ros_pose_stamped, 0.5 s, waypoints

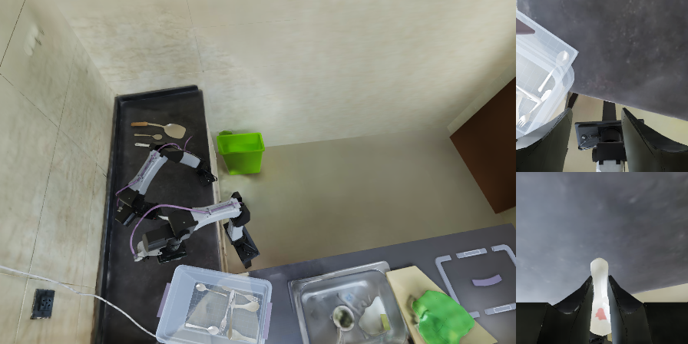R 292 -28 105, -3 -2 -100, -64 -77 3, 14. L 255 229 303, 47 -1 -88, -9 -100 -4, 48. Camera 81 564 1363, -23 -40 -89, -87 49 0
right_pose: {position: {x: 0.2925, y: -0.0285, z: 0.1047}, orientation: {x: 0.941, y: -0.338, z: -0.009, w: 0.014}}
right_gripper: {position: 0.0140}
left_pose: {position: {x: 0.2548, y: 0.2289, z: 0.3026}, orientation: {x: -0.969, y: 0.048, z: -0.241, w: 0.009}}
left_gripper: {position: 0.0478}

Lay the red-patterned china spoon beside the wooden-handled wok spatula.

right_pose: {position: {x: 0.2448, y: -0.2323, z: 0.1000}, orientation: {x: 0.944, y: -0.331, z: -0.008, w: 0.011}}
right_gripper: {position: 0.0000}
left_gripper: {position: 0.0481}
